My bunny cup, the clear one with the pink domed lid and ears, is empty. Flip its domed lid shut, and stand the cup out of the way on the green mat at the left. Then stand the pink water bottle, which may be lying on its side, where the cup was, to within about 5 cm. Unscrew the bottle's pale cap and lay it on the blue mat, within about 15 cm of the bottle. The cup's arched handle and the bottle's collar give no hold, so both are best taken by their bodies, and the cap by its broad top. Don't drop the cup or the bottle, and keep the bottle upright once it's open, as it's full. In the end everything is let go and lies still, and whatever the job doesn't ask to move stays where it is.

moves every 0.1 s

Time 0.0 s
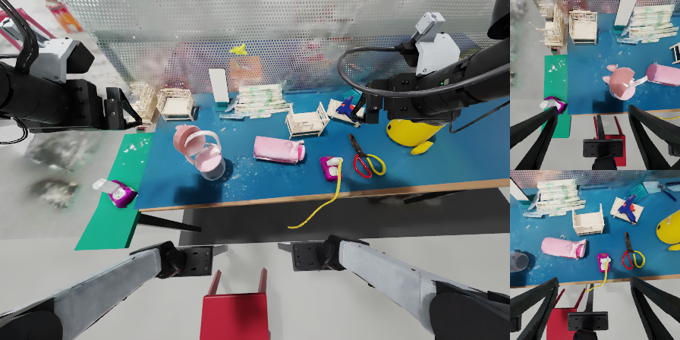C565 R565561311498587550600501504098 L429562306497588548600500506098

L501503504500502500460
L502507508500505500460
L504515518499510501460
L507523526498516501460
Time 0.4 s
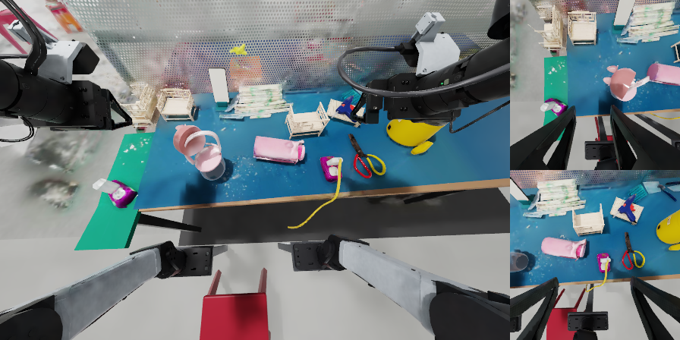C565 R565561311498587550600501504098 L428563307498588548600501504049

L510528533498520501460
L511529536500523501471
L510519526501518500486
L510516526502518500500
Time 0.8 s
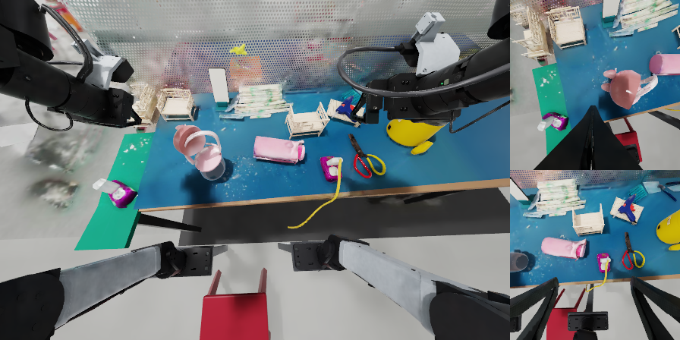C565 R565561311498587550600501504098 L430573317505590544599502485000

L510515525503517500500
L511517524502517500500
L510518522501515499500
L510514518501513499500
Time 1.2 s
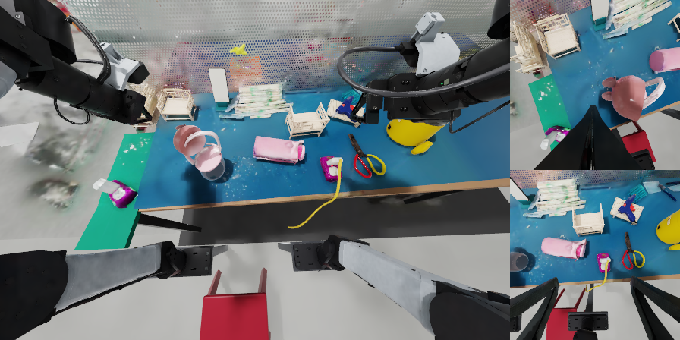C565 R565561311498587550600501504098 L432578324510589544596504471000

L509512515501512499500
L509510512501510499500
L508509510500509499500
L508508508500508498500
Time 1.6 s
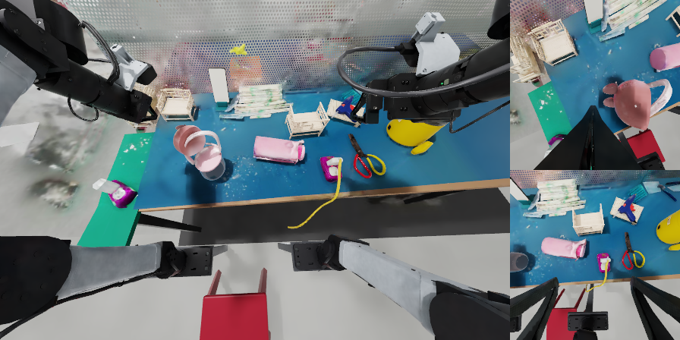C565 R565561311498587550600501504098 L433581328512589544593505464000

L508508507500507498500
L508507507500507498500
L508507507500507498500
L507507506500506498500
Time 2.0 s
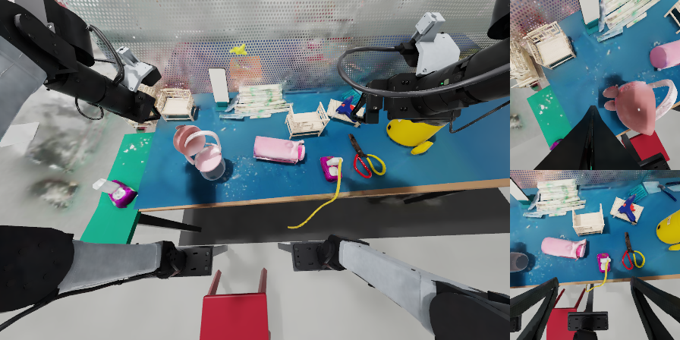C565 R565561311498587550600501504098 L433583330514589543592505460000

L506505504500505498500
L506503502500504498500
L506503500499503497500
L506503500499502497500
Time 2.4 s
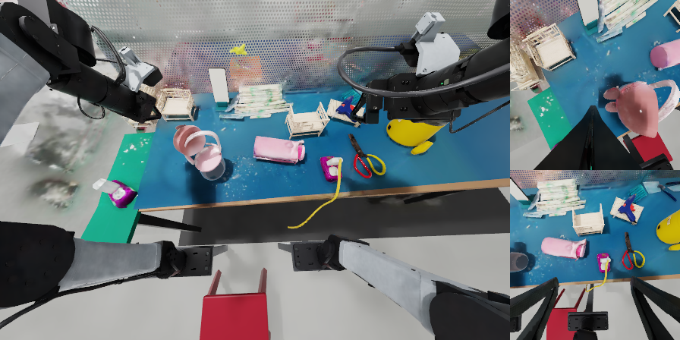C565 R565561311498587550600501504098 L433583331515589544591506459000

L506503500499502497500
L505502500499502498500
L504502499
L503501499
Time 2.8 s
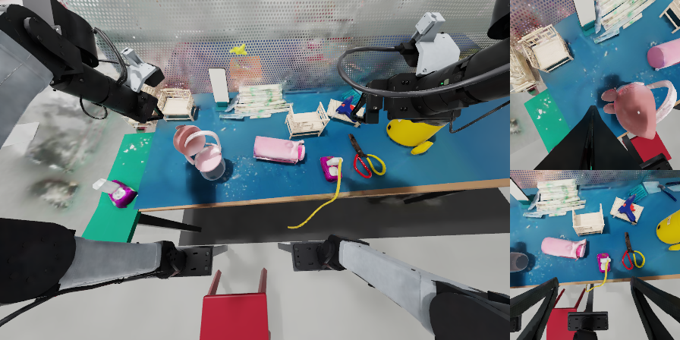C565 R565561311498587550600501504098 L435583331517589543590504457000

hold
hold
hold
hold
hold
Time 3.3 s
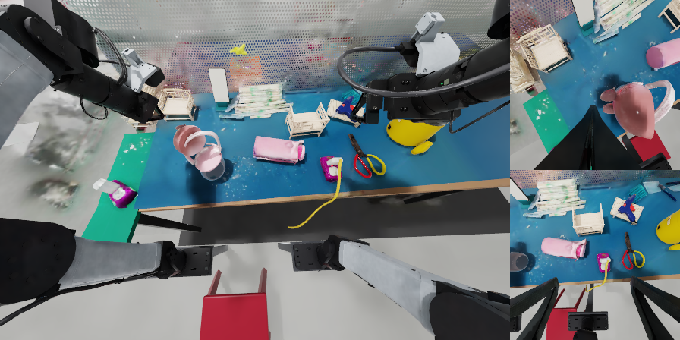C565 R565561311498587550600501504098 L435584331517589543590503457000

hold
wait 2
L502503498
L506506497500501500500
L514513492500504500500
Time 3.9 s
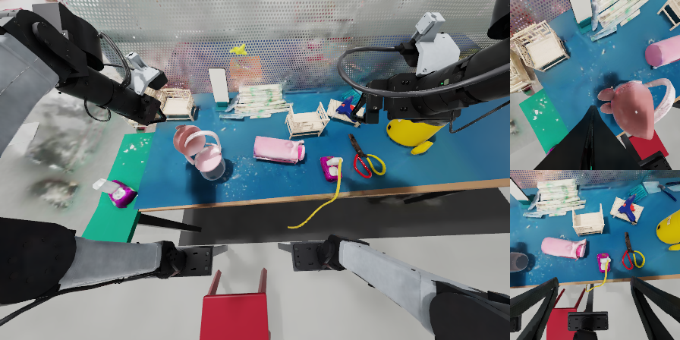C565 R565561311498587550600501504098 L436586330518590540590502455000

L520514489502505500500
L526510485504507501500
L529504485506508501500
L530498486507509501500
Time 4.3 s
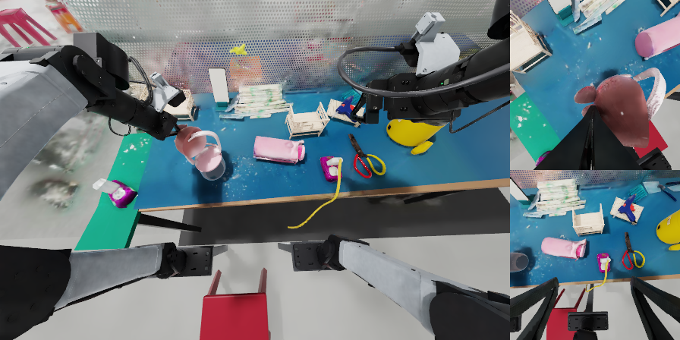C565 R565561311498587550600501504098 L446593324522590537585500447000

L531497485506510500500
L523493489505508499500
L515488492505506498500
L497484490507502493500
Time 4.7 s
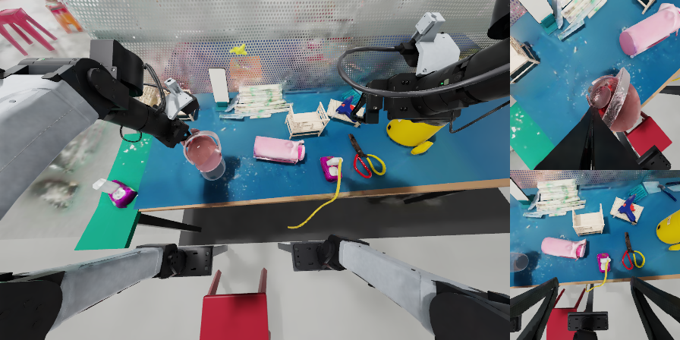C565 R565561311498587550600501504098 L453592320527589536580501440000

L486482485508500489500
L480486473511498485540
L484491465512499484540
L493496466512501486540
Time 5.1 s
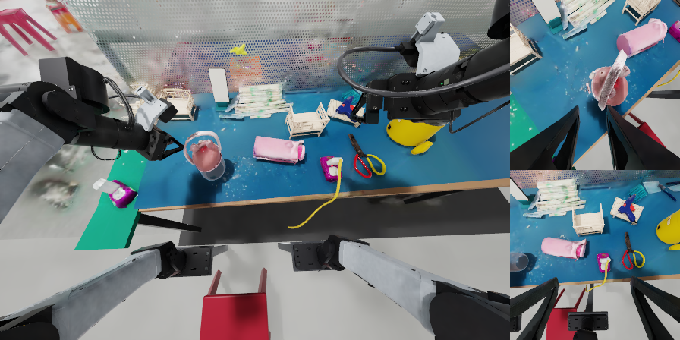C565 R565561311498587550600501504098 L446591310536583544583494444043

L498500470515502486540
L499507472517501486540
L499508476516501488531
L501512483519502490516
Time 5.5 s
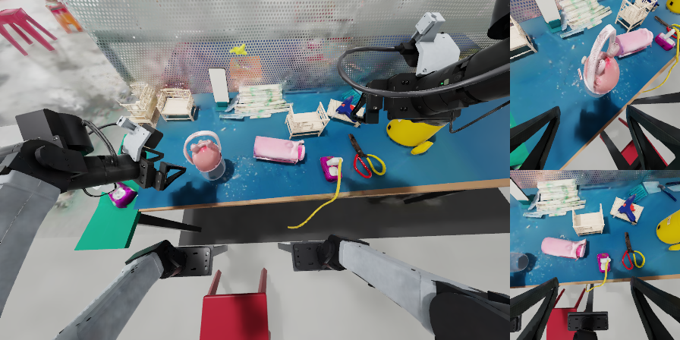C565 R565561311498587550600501504098 L444595300543574552584488446092

L503517490522503490506
L503517493519503492500
L504518500521505493500
L504515507523507495500
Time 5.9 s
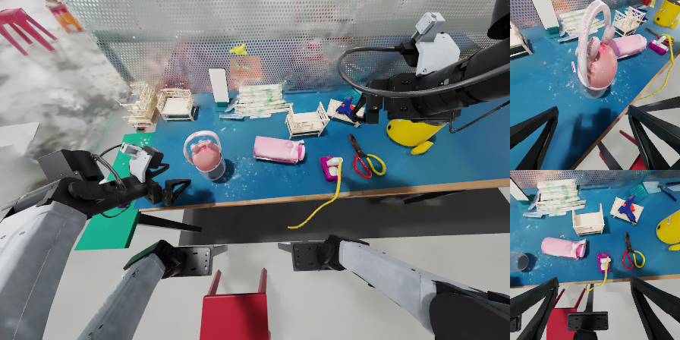C565 R565561311498587550600501504098 L445604296551562560582487445097

L503517506522506495500
L502512508521506496500
L501507510520506498500
L501504510518506499500
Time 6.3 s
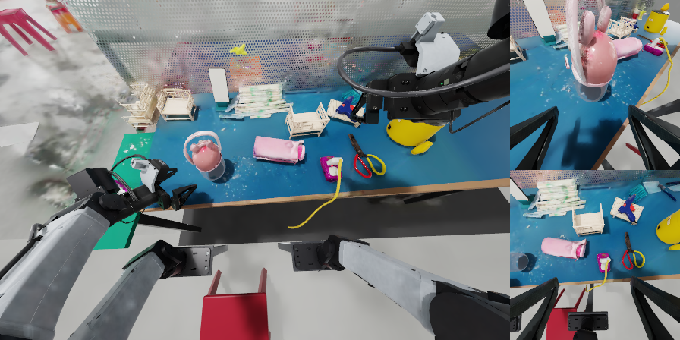C565 R565561311498587550600501504098 L447613296558548566578489439097

L500502508516505499500
L499501507514504500500
L499499505512503500500
L500500504510503499500
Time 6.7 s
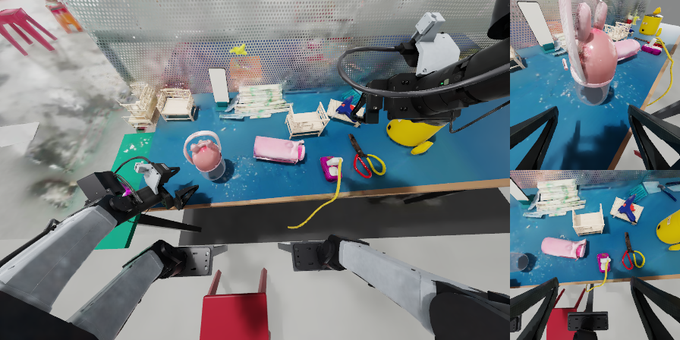C565 R565561311498587550600501504098 L447616297561542567576494435097

L500501503509502499500
L501503502509502498500
L500501502508502499500
L499498502507501499500
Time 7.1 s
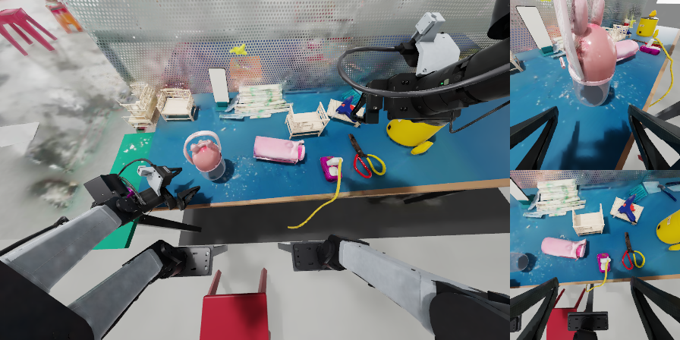C565 R565561311498587550600501504098 L447618298563538568574496433097

L499495502506501500500
L499495501505500500500
L500496500503500499500
L500497499
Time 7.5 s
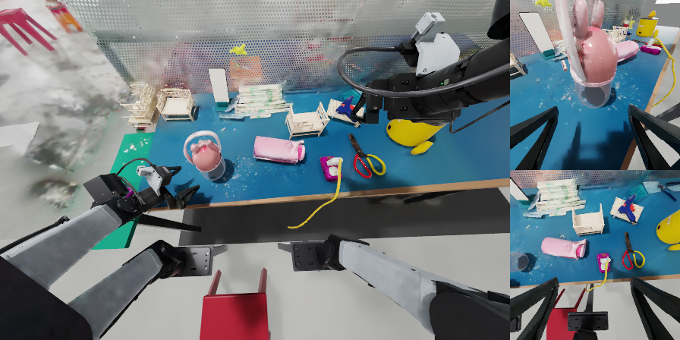C565 R565561311498587550600501504098 L447617298563536569574499433097

L500497499
L500498499
hold
hold
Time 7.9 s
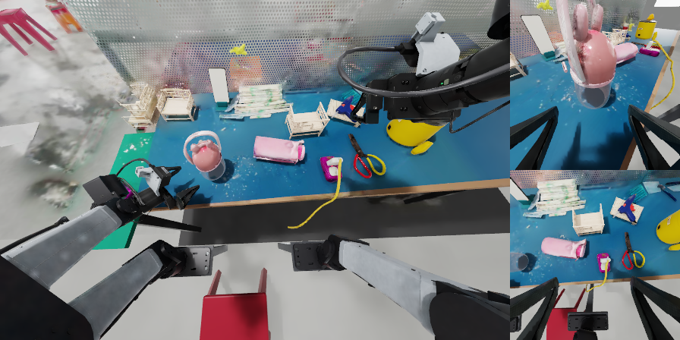C565 R565561311498587550600501504098 L447617298563535569574498433097

hold
hold
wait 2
L501502503501501500500
L503503506501502499500
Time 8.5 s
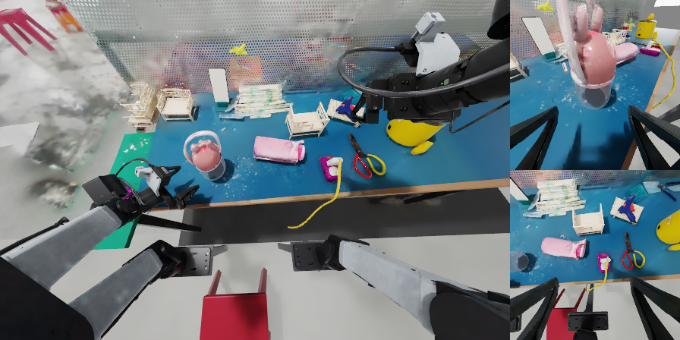C565 R565561311498587550600501504098 L447617298563534570574500433097

L507507512503505497500
L510509517503507495500
L514510522505509494500
L514507525507509494500
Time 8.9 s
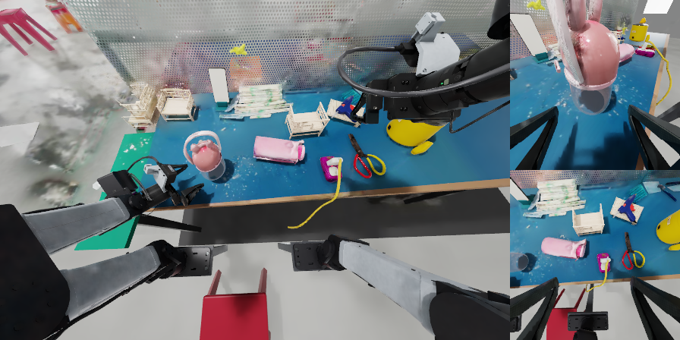C565 R565561311498587550600501504098 L451621302570530565569496427097

L515504526509510494500
L514501526510509494500
L509496521509506496500
L508493520509505497500
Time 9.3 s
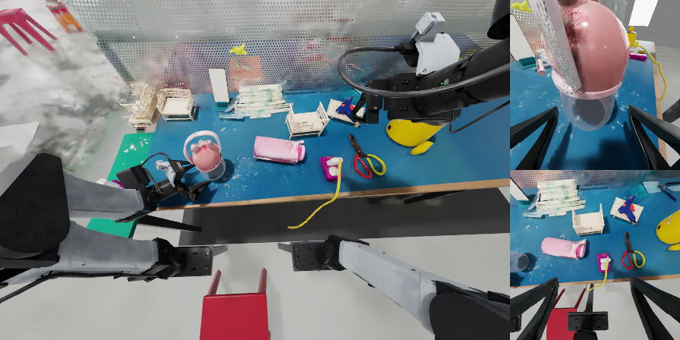C565 R565561311498587550600501504098 L455625307577523559562494422097

L508492519509505497500
L510496517506506496500
L506496515505504497500
L505494514505503498500
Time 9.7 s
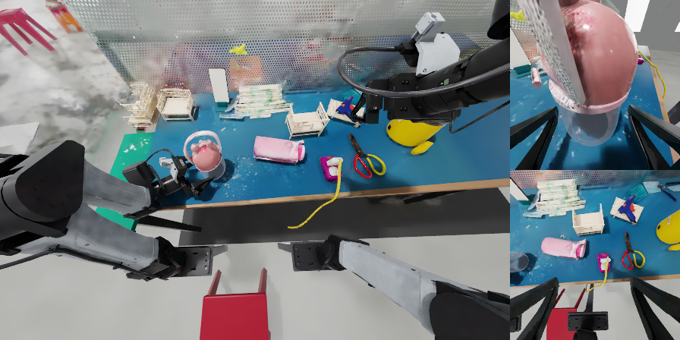C565 R565561311498587550600501504098 L458624310581516556557497418097

L506495512504503498500
L508497511503503498500
L508497511503503498500
L507498509502503498500
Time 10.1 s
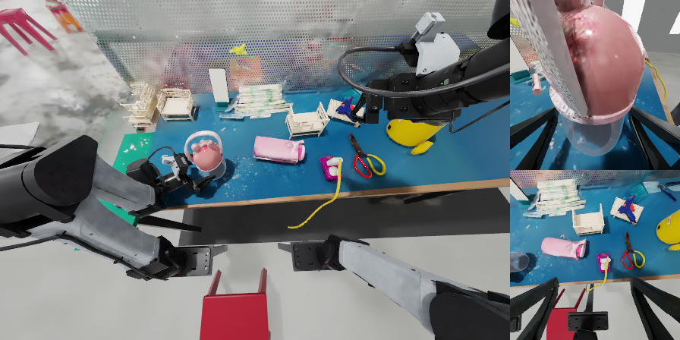C565 R565561311498587550600501504098 L460623312583513555555498417097

L506498509502503498500
L505498507502502499500
L503499506
L502500505
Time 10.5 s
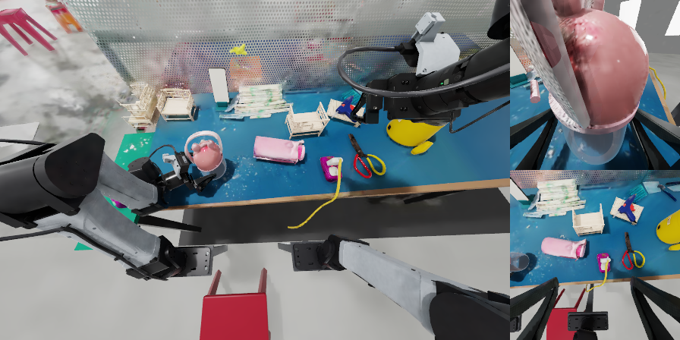C565 R565561311498587550600501504098 L461623313584511553553500415097

L502501504
L502502504
L502502504
L501502504
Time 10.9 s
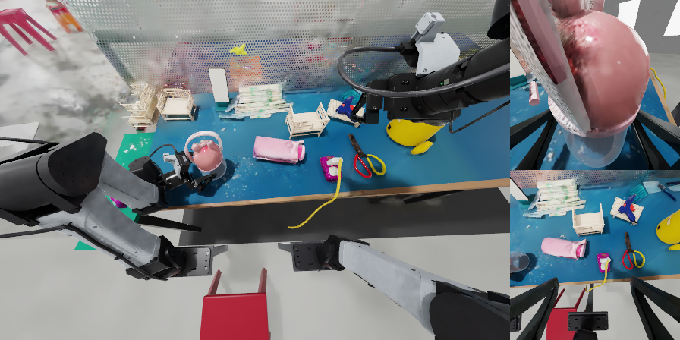C565 R565561311498587550600501504098 L461623313585510552553500415097

L500502503
L499502502
L499501502
L499501502
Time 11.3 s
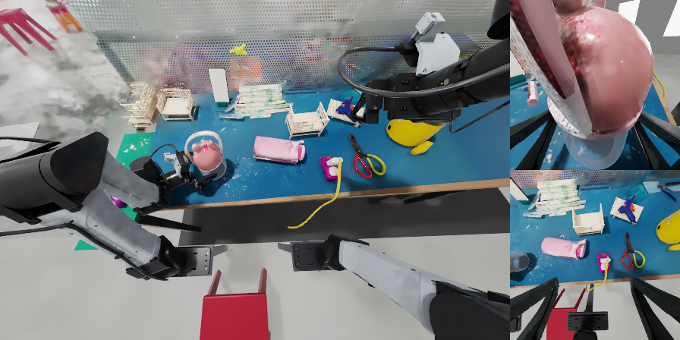C565 R565561311498587550600501504098 L462623314585510552552499415097

L499501502
hold
hold
hold
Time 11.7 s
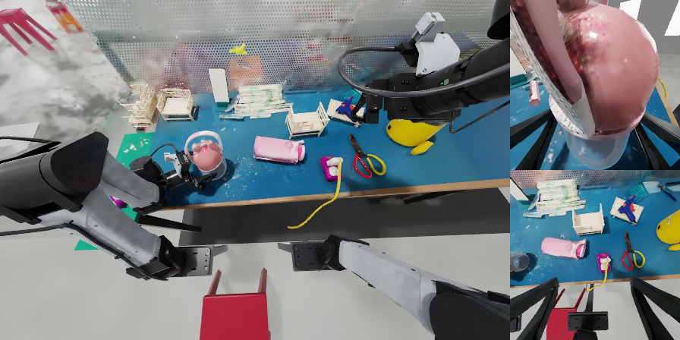C565 R565561311498587550600501504098 L461623314584511553553499415097

hold
hold
L500500500500500500495
L500500500500500500495
L500500500500500500490
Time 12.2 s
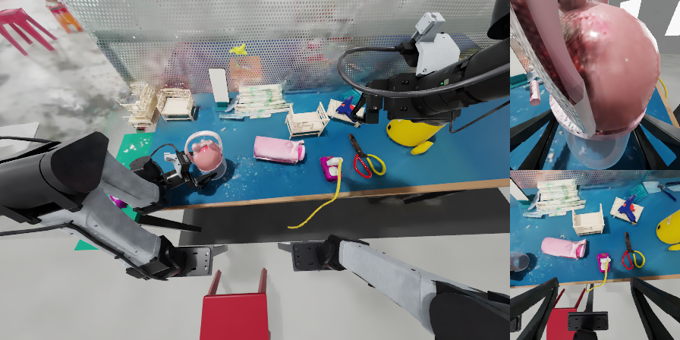C565 R565561311498587550600501504098 L461623314584511553553499415092

L500500499500500500490
L500500499500501500490
L500500499500501500495
L500500499499501499495
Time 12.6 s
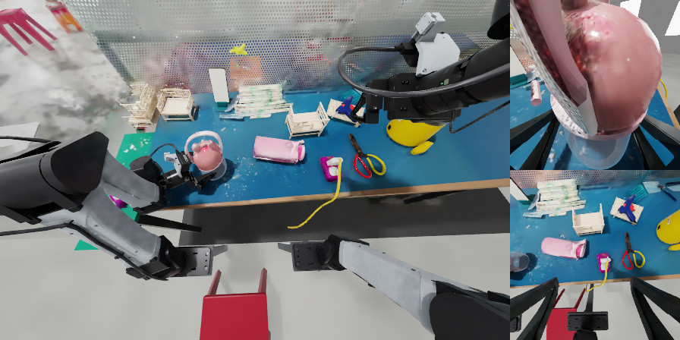C565 R565561311498587550600501504098 L461623314584511553553499415090

L498495500499500499495
L496490501499499499505
L490479504500494500500
L485468507501490500500
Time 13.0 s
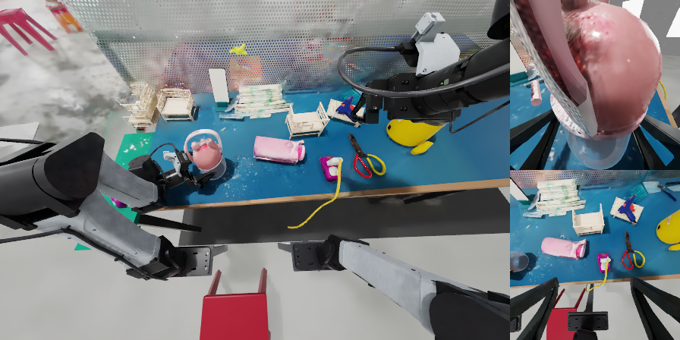C565 R565561311498587550600501504098 L460621315583512555556497417091

L478460510503483500500
L474458512503479500500
L471461514502475500500
L467462517504473501500
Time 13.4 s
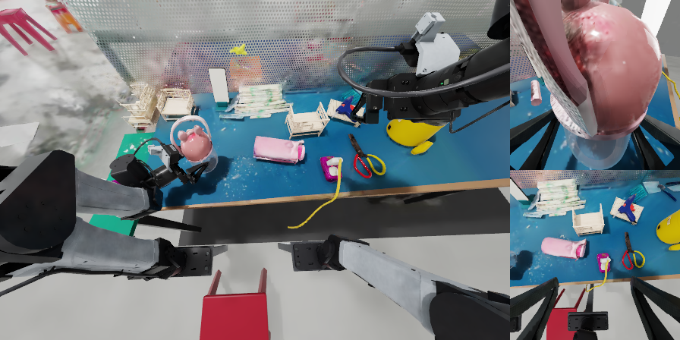C565 R565561311498587550600501504098 L454612318570513570571496430091

L463466520504472501500
L459471521503471501500
L456475521503470501500
L454475521504469501500
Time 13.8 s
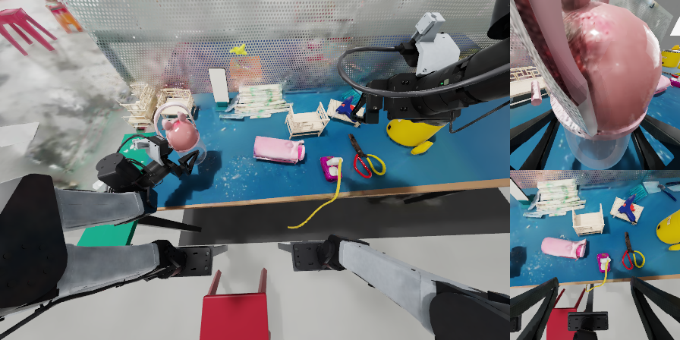C565 R565561311498587550600501504098 L443607323549516586587495451091

L452475522506469502500
L450474522507469503500
R497503502499497499500 L447472522509469504500
R494506504499494499500 L446468523511469506500
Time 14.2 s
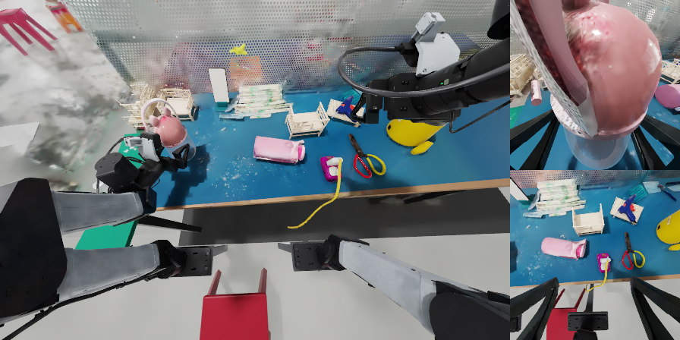C565 R565561311498587550600500504098 L432609328523521595597493478091

R488513507498487497500 L444465523512468506500
R482519511497480496500 L443466521512468506500
R478524514496475495500 L443466518512468506500
R476525517497473495500 L443465516513469507500
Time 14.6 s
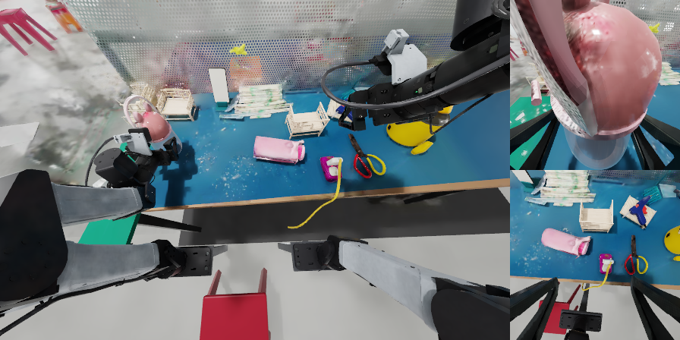C565 R561567313493589545598497521098 L417611332494525597600496507090

R475526517498471496500 L444464514513469507500
R475526516498471496500 L444463512514469508500
R475527516499470496500 L444462509515468508500
R474528516499470496500 L444462507515468508500
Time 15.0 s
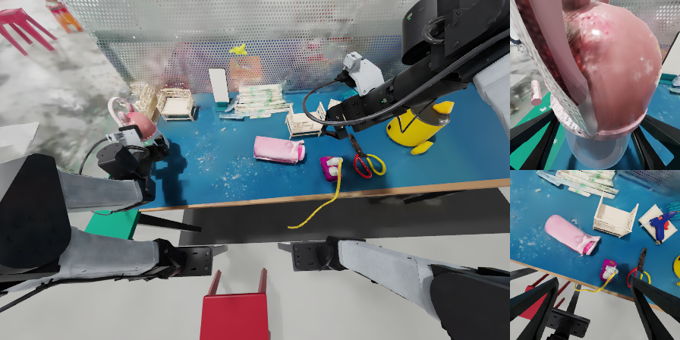C565 R554576317486591538589494546098 L403614333467528590594500535090

R474530515499469497500 L445462506516469508500
R474531515499469497500 L446461506517469509500
R474532514499469498500 L447465505517468510500
R474533514500469498500 L449469503517468510500
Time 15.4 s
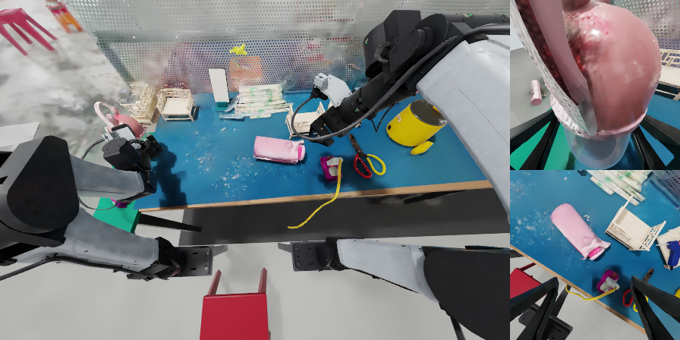C565 R548585321481593531574493567098 L391617334446529579583504556090

R474534513500469499500 L453475502517468510500
R474534513500469499500 L457478501518468510500
R475534512500469500500 L463481501518471509500
R476532510500471501500 L469486498516476508500
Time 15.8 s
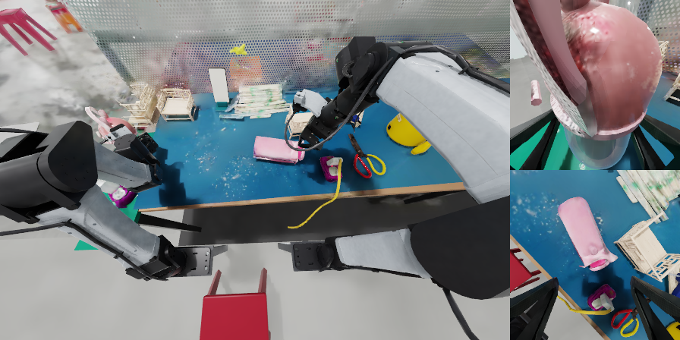C565 R542596326476594524552492585098 L379621336425523562565507575090

R481525507500477501500 L477489495514481506500
R483521505500480502500 L483492494511486505500
R484518503500483502500 L487494494509490504500
R485517501499484502500 L490496495507492503500
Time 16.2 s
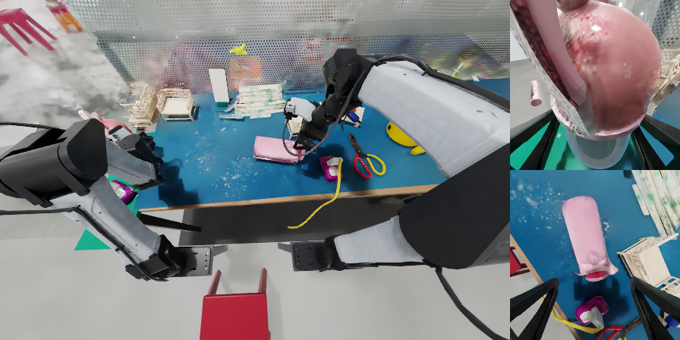C565 R538603329473594520535490593098 L375622335418516554555504583090

R486517499498486502500 L491497495506494503500
R488514498498488502500 L493499496504495502500
R490512497497491502500 L494499496503496502500
R490511496497492502500 L495500497502496501500
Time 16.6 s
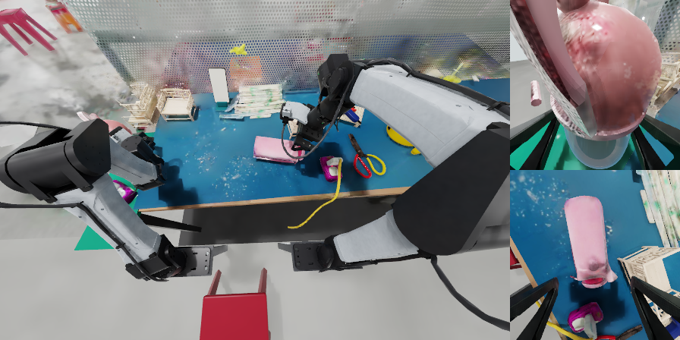C565 R536606330471594518525489596098 L374623335416513553554502584090

R490512496497492502500 L495502497502497501500
R489512496497491502500 L495503497502497501500
R490512495496492503500 L496503497501497501500
R491510494496494503500 L496503497
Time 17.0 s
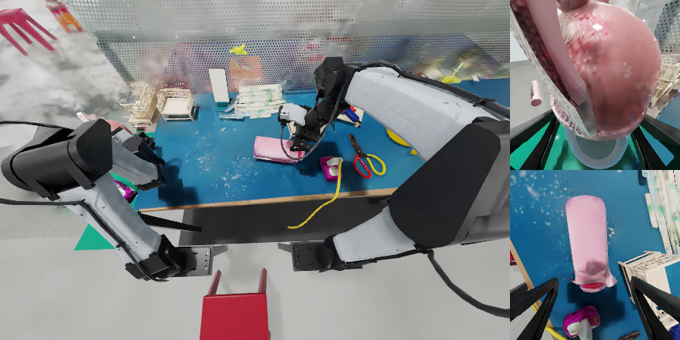C565 R535608331471594517520489597098 L374623335416512553553501585090

R493507494496496503500 L496503497
R493505494497497502500 L496503496
R494505493496497502500 L496503496
R494505493496497502500 L496503496
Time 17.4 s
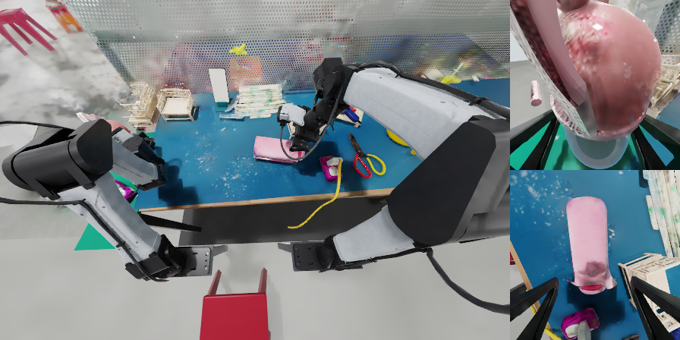C565 R535609331470594516519489598098 L373623335416511553553500585090

R495505493496497502500 L497503496
R496503495497498501500 L497503497
R498501495 L497502497
R499500496 L498502497
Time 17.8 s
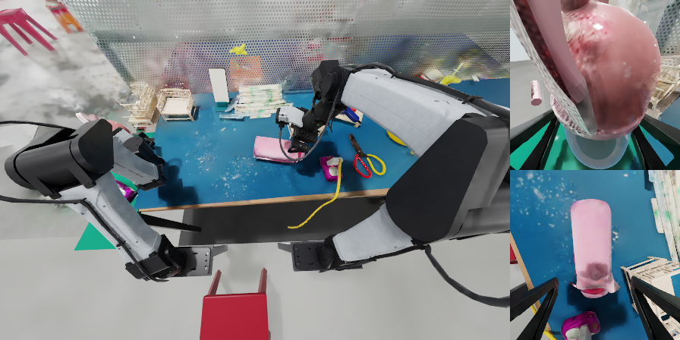C565 R533610331468594514517491598098 L373623335415511552552499585090

R500500498 L498502497
L498502497
L498502497
L498502497
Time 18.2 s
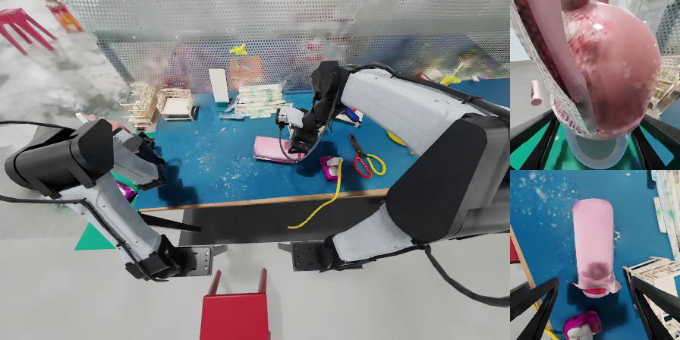C565 R533610330468594512516493598098 L373623335415511552552500585090

L499502497
L499502497
L499502498
L499502498
L499502498
L500502498
L500502499
L500502499
L500502499
L500502499
L500502499
L500502499
L500502499499500499514
L500502499499500500508
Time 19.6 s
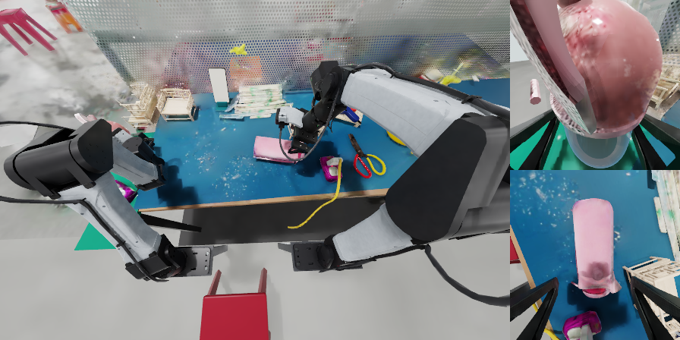C565 R533610330468594512516493598098 L372624334414513550551502586095

L501500500500500500506
L503493504504501501500
L503491506506502501500
L503491506506502501500
R499505501 L507490504506502501500
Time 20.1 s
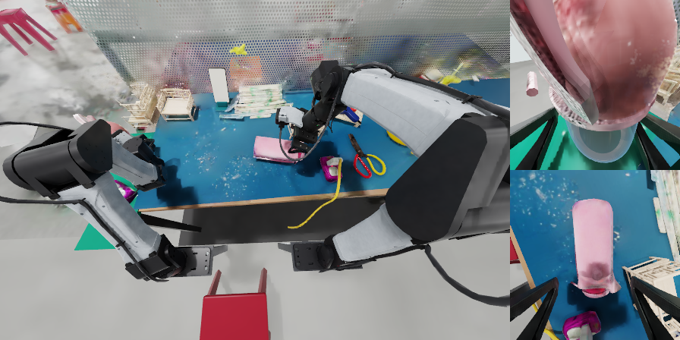C565 R533610330468594513516492598098 L372626333414514549550505587098

R498509501 L510489502506502501500
R494520502 L519486496505502500500
R491530502 L527481492505501500500
R490538501 L535472490506501501500
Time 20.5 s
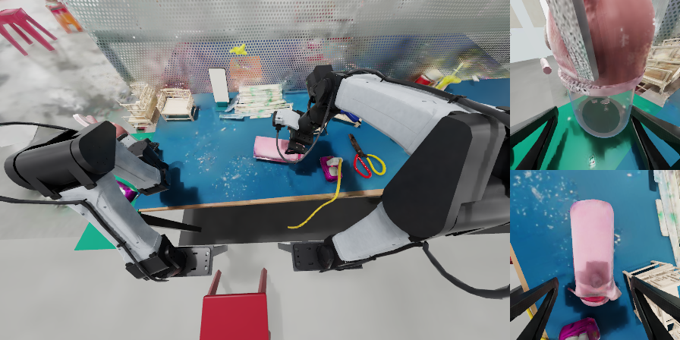C565 R531615331467594512515492599098 L378627329414517549550507586098

R491538502 L534465491509501502500
R494529504 L527468492509500501500
R495523505502503500500 L521472492508500501500
R496520504502503500500 L518475493508500501500
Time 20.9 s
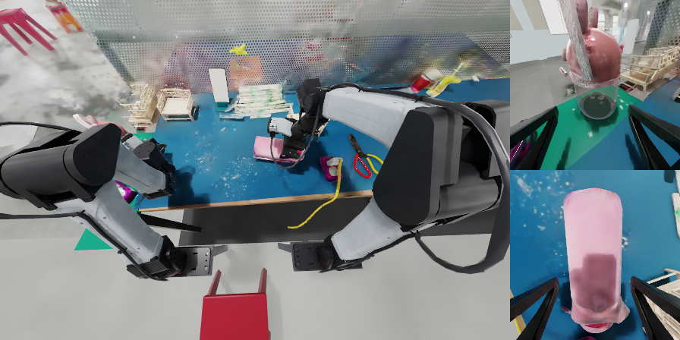C565 R528623332467594512515492599098 L386621325414515549550506586098

R497520502 L517478494507500500500
R498519500 L516480496507500500500
R500515499 L511482499507500500500
R500514499 L509485500506501500500
